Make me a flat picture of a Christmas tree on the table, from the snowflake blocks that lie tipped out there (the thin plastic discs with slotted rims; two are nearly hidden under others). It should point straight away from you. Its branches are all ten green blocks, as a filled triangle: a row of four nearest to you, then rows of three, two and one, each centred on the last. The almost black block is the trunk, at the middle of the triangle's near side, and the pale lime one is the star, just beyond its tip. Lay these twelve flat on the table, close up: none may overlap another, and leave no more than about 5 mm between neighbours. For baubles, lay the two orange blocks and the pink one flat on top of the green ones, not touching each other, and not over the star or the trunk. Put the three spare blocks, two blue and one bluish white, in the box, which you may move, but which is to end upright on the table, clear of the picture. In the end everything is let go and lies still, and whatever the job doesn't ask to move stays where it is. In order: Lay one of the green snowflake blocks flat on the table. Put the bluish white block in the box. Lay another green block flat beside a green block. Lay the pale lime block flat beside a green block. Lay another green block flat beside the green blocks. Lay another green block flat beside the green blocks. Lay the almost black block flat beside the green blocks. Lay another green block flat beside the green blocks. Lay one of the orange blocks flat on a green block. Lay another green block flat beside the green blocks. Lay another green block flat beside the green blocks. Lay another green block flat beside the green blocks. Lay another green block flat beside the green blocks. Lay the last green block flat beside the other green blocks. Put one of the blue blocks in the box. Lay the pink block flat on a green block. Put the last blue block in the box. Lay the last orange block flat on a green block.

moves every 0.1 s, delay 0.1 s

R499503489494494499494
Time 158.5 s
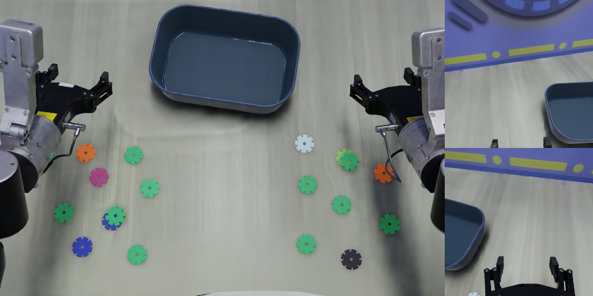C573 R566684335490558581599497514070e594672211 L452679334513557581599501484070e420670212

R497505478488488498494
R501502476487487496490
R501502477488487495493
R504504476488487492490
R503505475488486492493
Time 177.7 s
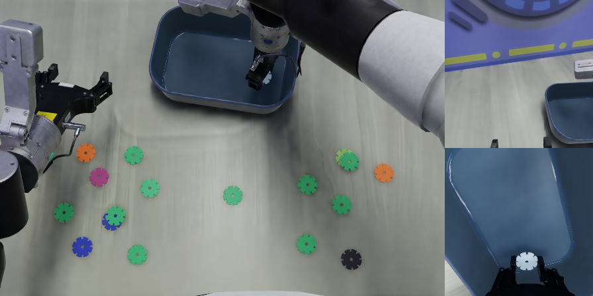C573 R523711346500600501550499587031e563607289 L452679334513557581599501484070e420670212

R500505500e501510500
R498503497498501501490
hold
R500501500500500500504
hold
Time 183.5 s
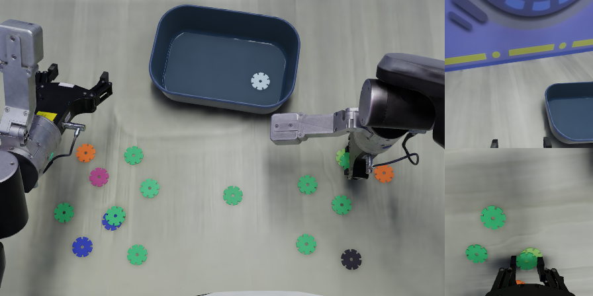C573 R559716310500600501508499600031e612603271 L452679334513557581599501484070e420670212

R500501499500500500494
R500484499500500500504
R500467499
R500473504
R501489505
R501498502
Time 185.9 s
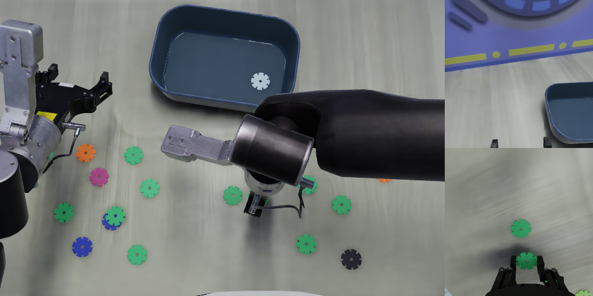C573 R517709292500600500538500592031e589610284 L452679334513557581599501484070e420670212

R476504490500503500500e467482510
R482501496501502499500
R487501496501502499500
R490505497501504500500
R493507498500505500500
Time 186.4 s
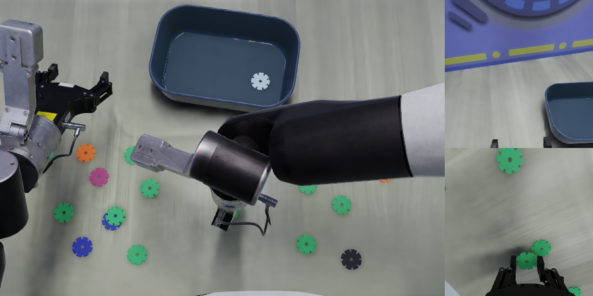C573 R508711288500600501544499590031e577607288 L452679334513557581599501484070e420670212

R495508497499504500500e489497502
R495507496500504500500e490497502
R497504500
R498505499
R498507498
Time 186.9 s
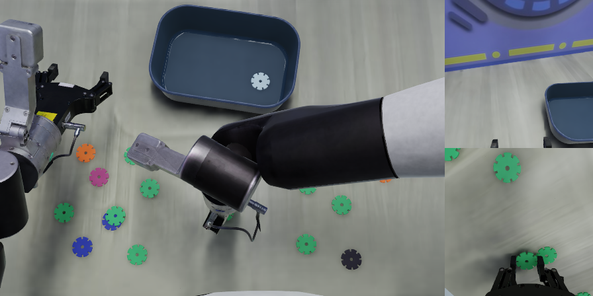C573 R506714288500600501549499587031e574607288 L452679334513557581599501484070e420670212

R498508498
R499505498
R500502498
hold
hold
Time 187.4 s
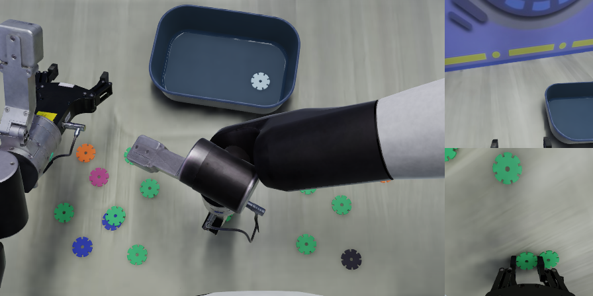C573 R506715287500600501549499587031e573608288 L452679334513557581599501484070e420670212

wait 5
R500500500500500500514
R500500500500500500513
R500500500500500500509
hold
hold
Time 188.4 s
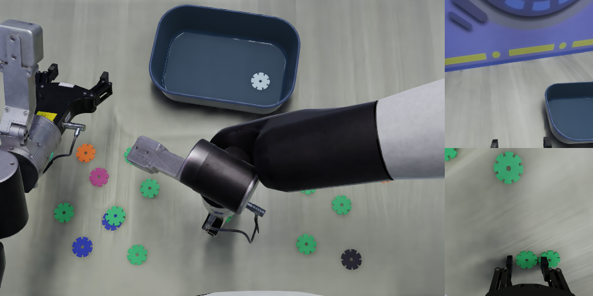C573 R506715287500600501549499587043e574607288 L452679334513557581599501484070e420670212

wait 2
R506492503
R513484506
R521484513
R526488516
R531493517
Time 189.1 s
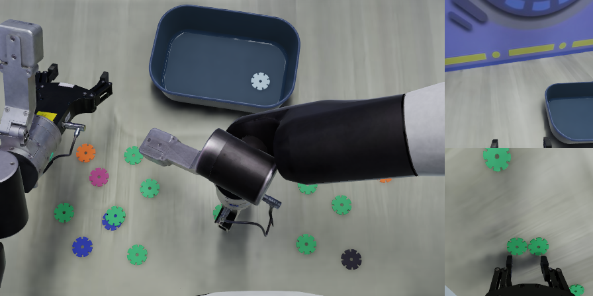C573 R514711291500600500549500587043e581604287 L452679334513557581599501484070e420670212

R534497517
R532499515
R532498514e520488491
R533498515e518485491
R531497518
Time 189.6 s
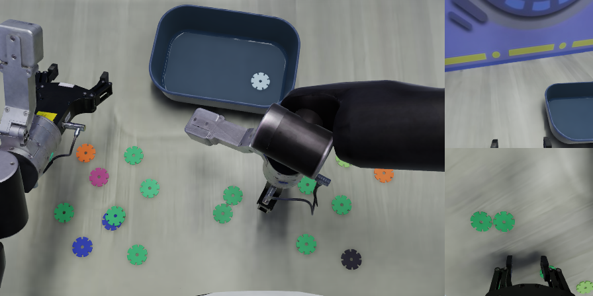C573 R530710298500600500549500587043e594602282 L452679334513557581599501484070e420670212

R532498517
R533499517
R532499516e514489490
R530499515e511488492
R527498516
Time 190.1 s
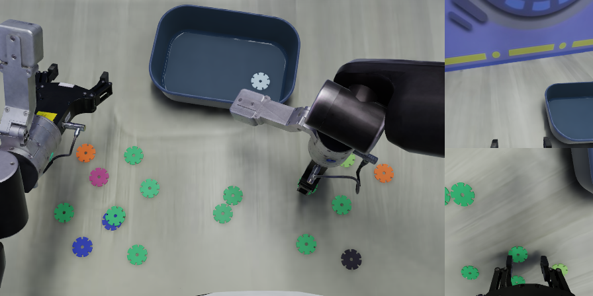C573 R545711305500600500548500588043e602598278 L452679334513557581599501484070e420670212

R523499513
R518500511
R514500509
R511500507
R509501506
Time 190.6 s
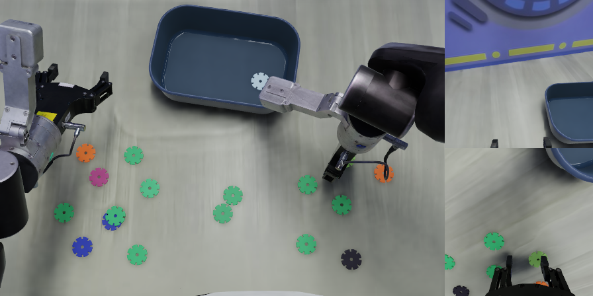C573 R553711309500600500549500587043e605597275 L452679334513557581599501484070e420670212

R508501506
R508501506
R508501506e506505497
R507501506e506506496
R505502503
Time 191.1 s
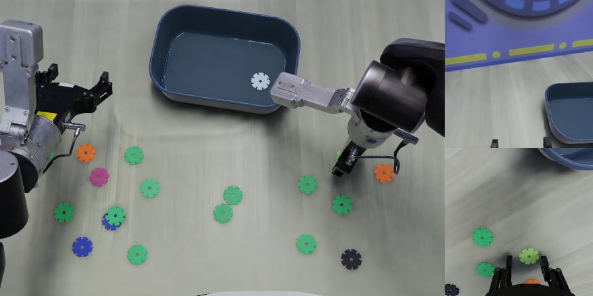C573 R557712311500600500549500587043e607597274 L452679334513557581599501484070e420670212

R503500502
R501499502
hold
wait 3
R501504501
R501509501
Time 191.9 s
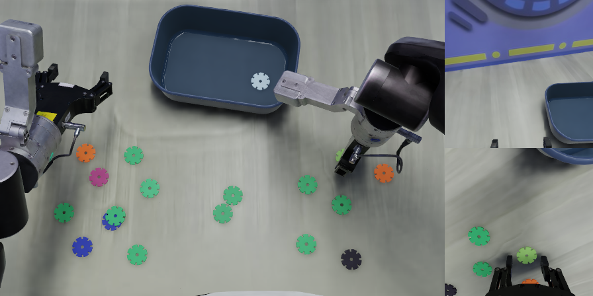C573 R558713312500600501549499587043e607598274 L452679334513557581599501484070e420670212

R501510499
R501508499
R500506500
R500505500e502508499
R500503499499500500481e503507499
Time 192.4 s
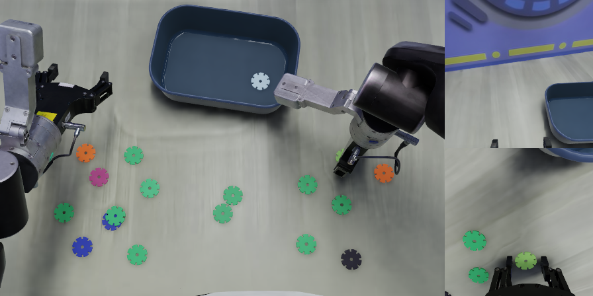C573 R558716312501600501549499587043e607600274 L452679334513557581599501484070e420670212

R500501498499501501481
R501501500500500500488
R500501500500500500493
R499500499500500500493
R499500499500500500493
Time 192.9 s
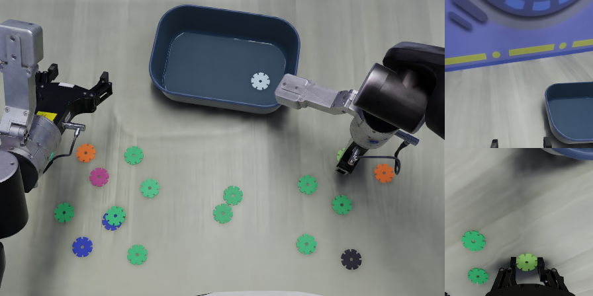C573 R558716312500600500550500587031e608601274 L452679334513557581599501484070e420670212

R494490499
R489479499
R491483503
R496493504
hold
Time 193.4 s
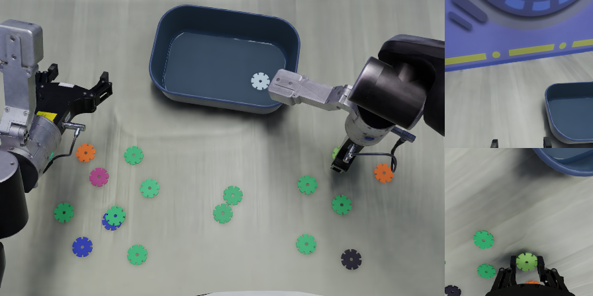C573 R555712311500600500549500587031e607600274 L452679334513557581599501484070e420670212

hold
R501498501
R501498501
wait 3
R486497500
R472495500
R463497500
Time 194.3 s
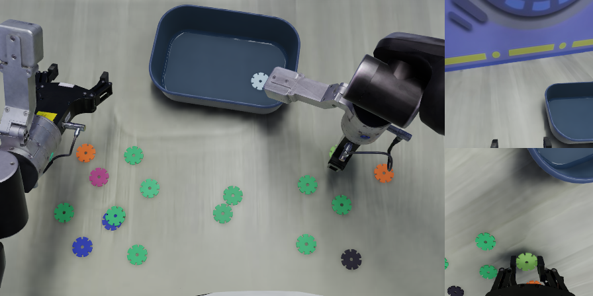C573 R550710312500600500550500587031e604599276 L452679334513557581599501484070e420670212

R464500500e472497517
R463502499e468494518
R464500502
R464500502
R463501500
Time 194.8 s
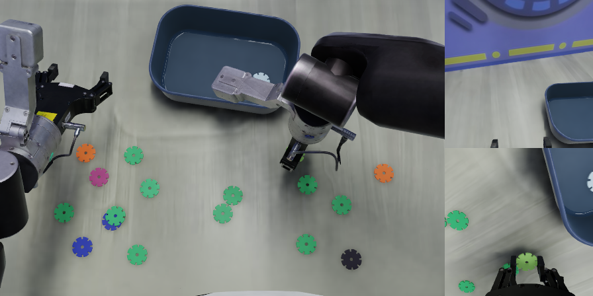C573 R532709312500600500550500587031e590599283 L452679334513557581599501484070e420670212

R463502499e464496512
R463502500e462493510
R467501503
R470502502
R474504500
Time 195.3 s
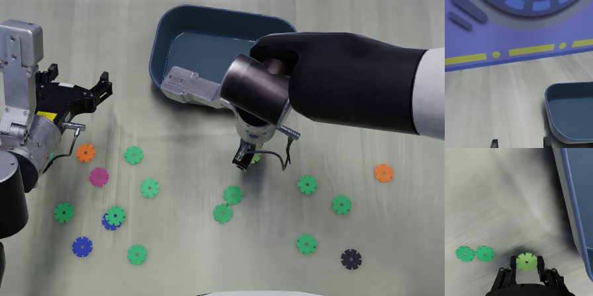C573 R514710311500600500550500587031e575599288 L452679334513557581599501484070e420670212

R479504499e477499503
R484503499e481497502
R490504502
R493507502
R495509500
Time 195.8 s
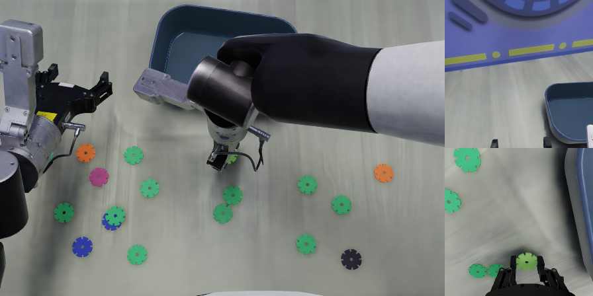C573 R507712311500600500549500587031e567599289 L452679334513557581599501484070e420670212

R496509499
R497507499
R498507500
R498508500
R498508499
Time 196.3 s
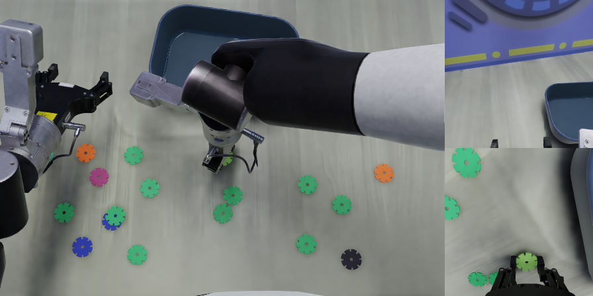C573 R506715311500600500549500587031e565602289 L452679334513557581599501484070e420670212

R499505499
R500503500
hold
hold
hold
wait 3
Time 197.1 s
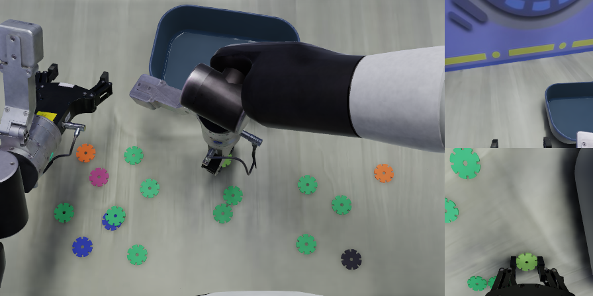C573 R505716311500600500549500587031e565603289 L452679334513557581599501484070e420670212

hold
hold
R500500500500500500514
R500500500500500500512
R500500500500500500508
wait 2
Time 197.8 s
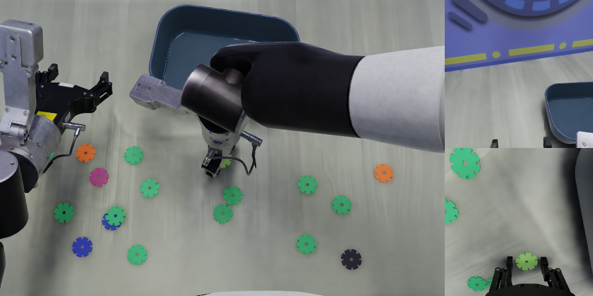C573 R505716311500600500549500587042e566602289 L452679334513557581599501484070e420670212

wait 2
R507491498
R513483496
R524483495
R531488492
R530492492
R530495492
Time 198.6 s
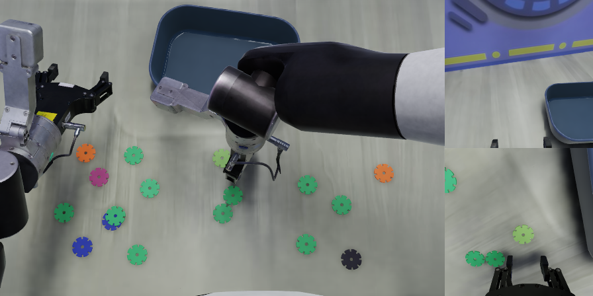C573 R517711307500600500549500587042e576597287 L452679334513557581599501484070e420670212

R533497491
R531498491
R527499492
R525500492
R522500493e525503491
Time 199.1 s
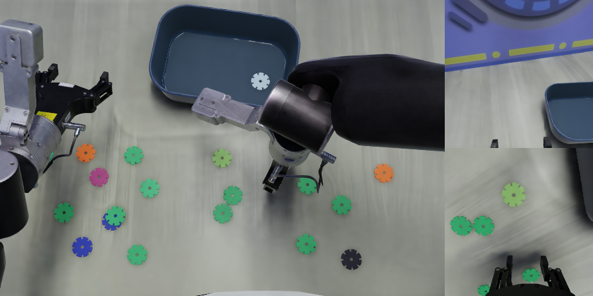C573 R531711303500600500549500587042e588594284 L452679334513557581599501484070e420670212

R518499494e522505492
R512500495
R509501496
R509502496
R508502496
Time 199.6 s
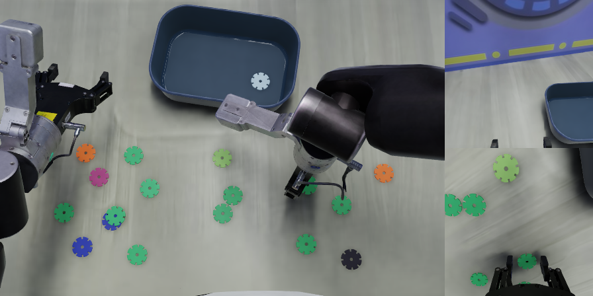C573 R538711301500600500549500587042e596595281 L452679334513557581599501484070e420670212

R507502497
R506502497
R507502497e510507496
R506502497e510507496
R502501497
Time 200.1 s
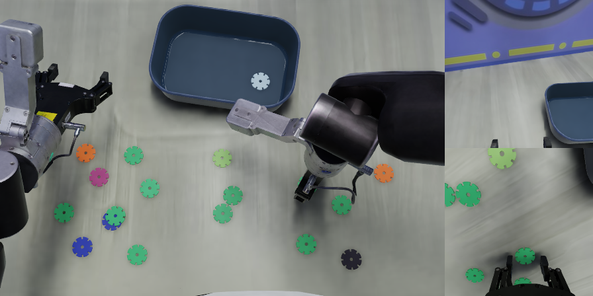C573 R542713300500600500549500587042e599597279 L452679334513557581599501484070e420670212

hold
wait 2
R500504499
R500509499
R500509500
R500507500
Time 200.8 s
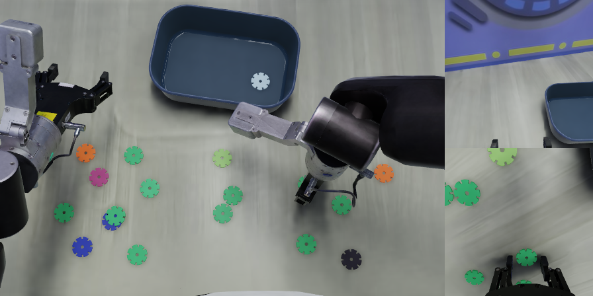C573 R541715299500600500549500587042e599599279 L452679334513557581599501484070e420670212

R500505501
R500505500
R501503500500500500482e503506499
R501501500500500500482e503505499
R501501501500500500488
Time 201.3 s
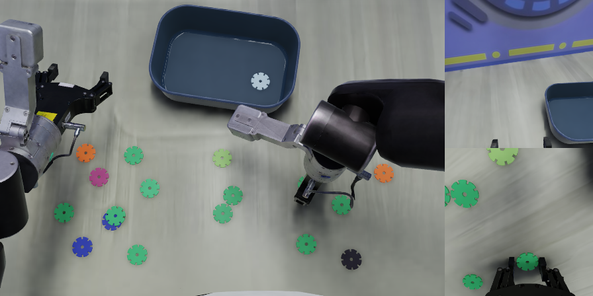C573 R541716299500600500549500587031e599600280 L452679334513557581599501484070e420670212

R501500501500500500493
R501500501500500500493
R501500501500500500493
R496490498
R491479496
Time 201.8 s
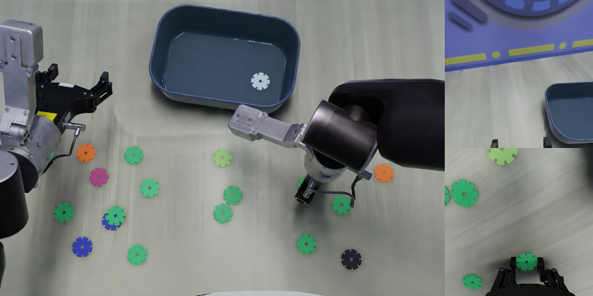C573 R541716299500600499550501587031e600600279 L452679334513557581599501484070e420670212

R491482499
R496493502
R499498500
hold
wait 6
R488498495
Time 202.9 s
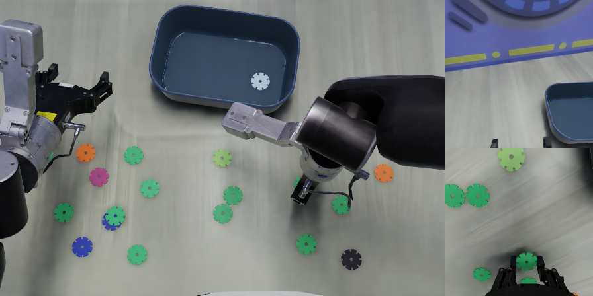C573 R539711298500600500549500587031e598598280 L452679334513557581599501484070e420670212

R476495490
R468497487
R467500486
R468502485
R472503487
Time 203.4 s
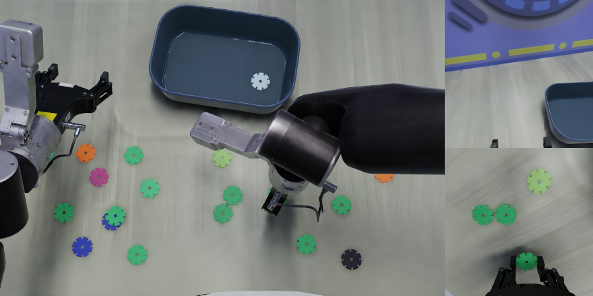C573 R525710292500600500549500587031e590598284 L452679334513557581599501484070e420670212

R478503490
R482503492
R487503494
R491506496
R493508498
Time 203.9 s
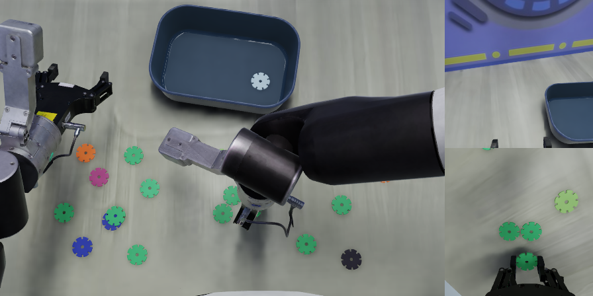C573 R517711288500600500549500587031e582599286 L452679334513557581599501484070e420670212

R494508497
R495507497
R497505498
R499506499
R499508500
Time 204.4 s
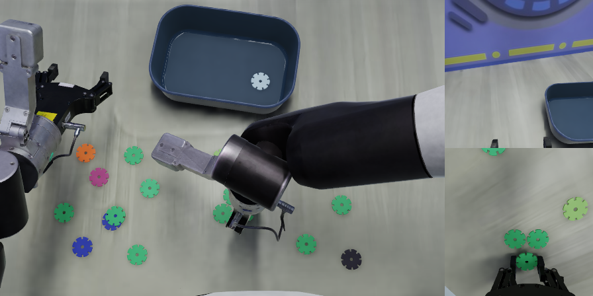C573 R515713288500600500549500587031e579601287 L452679334513557581599501484070e420670212

R499508499
R500506499
R501503500
R501502500
hold
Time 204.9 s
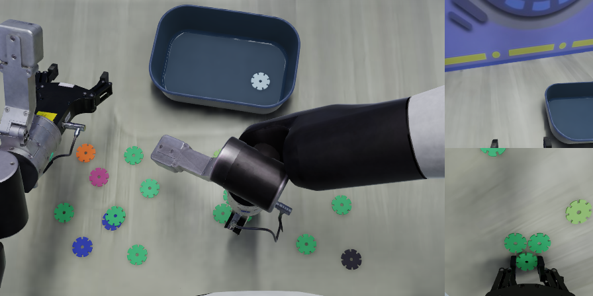C573 R514715287500600500549500587031e579603287 L452679334513557581599501484070e420670212

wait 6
R500500500500500500514
R500500500500500500512
R500500500500500500508
hold
hold
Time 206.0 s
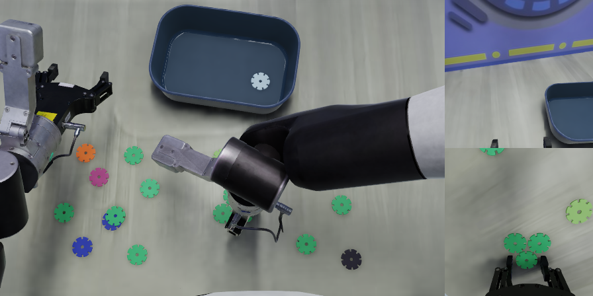C573 R514715287500600500549500587042e581602287 L452679334513557581599501484070e420670212

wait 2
R507492500
R514484501
R526485504
R534490504
R536494503
R535496503
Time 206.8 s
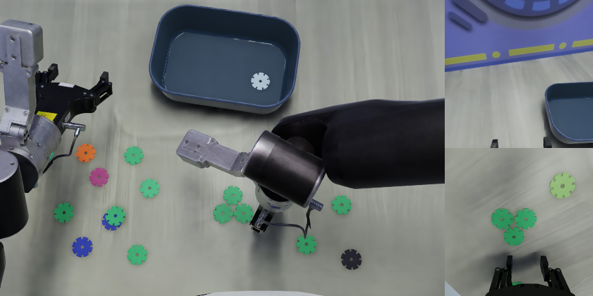C573 R527711288500600500549500587042e591598283 L452679334513557581599501484070e420670212

R536498503
R536498503
R534499503
R530500503
R525500502e522504484
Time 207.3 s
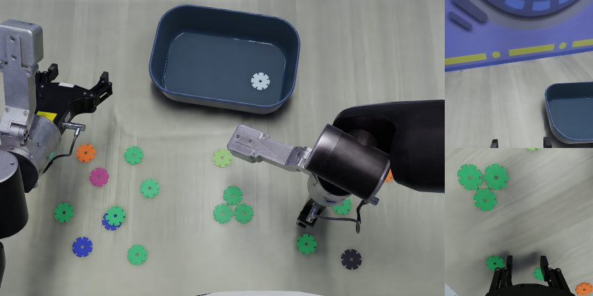C573 R544711290500600500549500587042e605597275 L452679334513557581599501484070e420670212

R520499501e518505486
R514500500
R511501500
R510502500
R509502500
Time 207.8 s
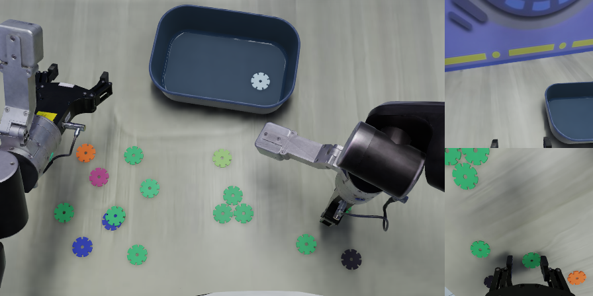C573 R551711291499600500549500587042e612598270 L452679334513557581599501484070e420670212

R508501501
R507501501
R507501501
R506501502
R503500502
